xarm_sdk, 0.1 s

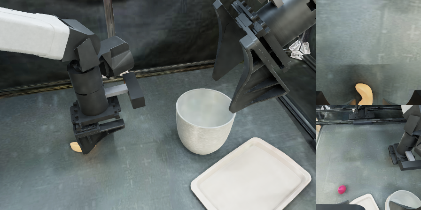R 21 -135 254, 5 75 -66, 100 -6 1, 74. L 183 103 26, -2 -8 -100, -100 -5 2, 50. Camera -300 51 537, 73 -18 -66, -24 -97 0
right.set_servo_cartesian([21.5, -134.6, 253.7, 179.3, -49.0, 86.8])
right.set_gripper_position(848)
left.set_servo_cartesian([182.9, 102.9, 26.0, 178.8, -4.4, -87.0])
left.set_gripper_position(573)

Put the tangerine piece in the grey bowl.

right.set_servo_cartesian([21.5, -134.7, 253.4, 179.3, -48.9, 86.8])
left.set_servo_cartesian([184.8, 101.7, 18.3, 179.4, -4.2, -85.2])
